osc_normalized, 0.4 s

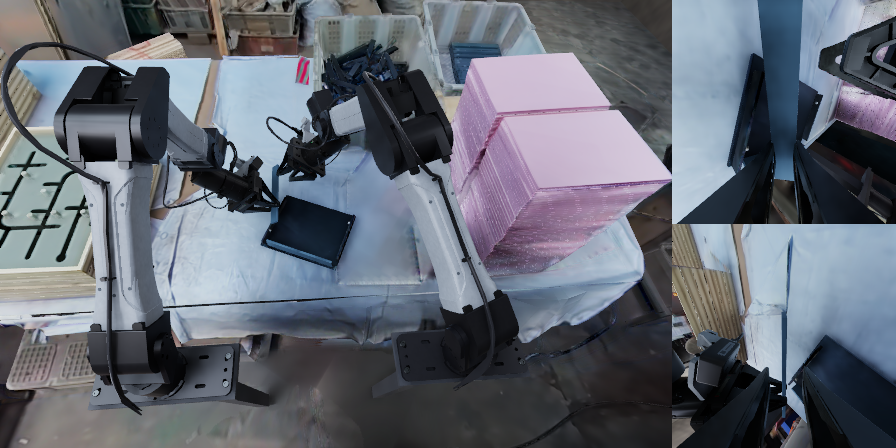R 463 60 113, 2 70 -72, 0 -72 -70, 36. L 386 98 89, 0 -70 -71, 1 -71 70, 21. Camera -72 -4 768, 50 -7 -86, -7 -100 4

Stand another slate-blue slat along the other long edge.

[0.000, 0.002, -0.002, 0.000, 0.000, 0.000, 0.28, 0.003, 0.000, 0.001, 0.000, 0.000, 0.000, 1.00]
